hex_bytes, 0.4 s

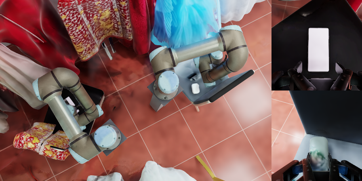R 608 2427 526, 24 94 -24, -70 0 -72, 45. L -456 2429 249, -8 99 11, 79 0 61, 88. Camera 2888, 0 99 16, 100 0 0

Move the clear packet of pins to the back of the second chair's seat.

7B27FF8D2800800800F20800800800800800800000
